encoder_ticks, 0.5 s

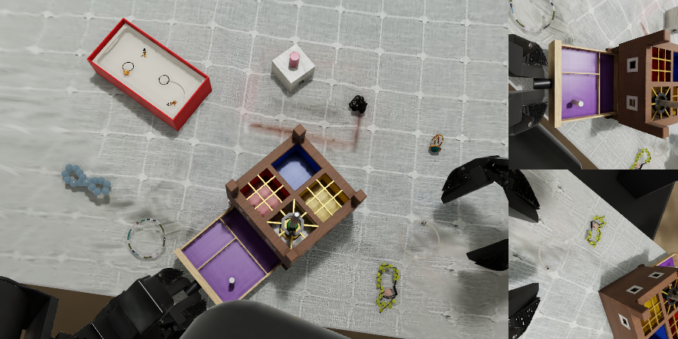R joints -97 -49 151 -81 -33 -32 37, 323 -235 54, -27 51 -82, 89 46 0, 78. L joints 103 121 22 -130 58 -12 47, 179 141 32, 46 -41 -79, -67 -74 0, 15. Camera 154 39 867, 26 4 -97, 14 -99 0
946,1495,3771,1126,1671,1680,2468,78,3220,3423,2299,566,2703,1911,2585,15

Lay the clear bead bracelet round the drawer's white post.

1030,1561,3749,1146,1674,1714,2396,77,3219,3423,2299,566,2703,1911,2585,0
